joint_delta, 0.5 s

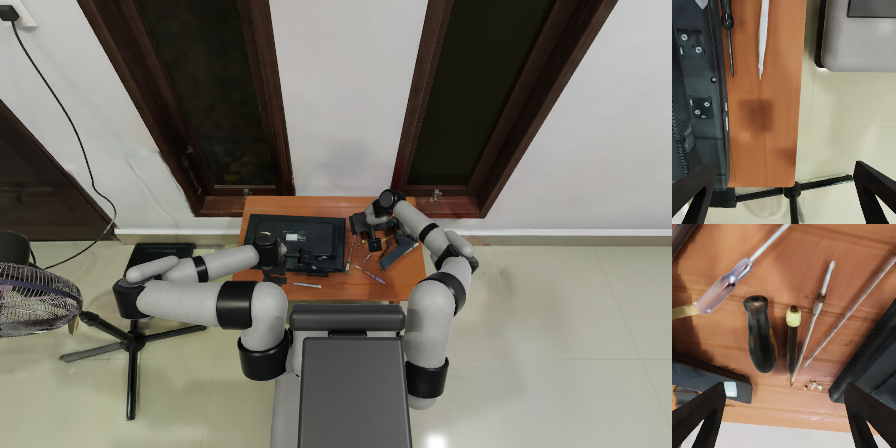R joints -44 25 -48 -76 -86 -57 -43, 518 -88 67, 25 6 -97, -20 98 1, 75. L joints -54 74 -74 -140 -6 57 -58, 304 193 154, -1 1 -100, -100 -2 1, 89. Camera -192 20 1191, 54 0 -84, 1 -100 1

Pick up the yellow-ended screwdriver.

R510513487475509520486442
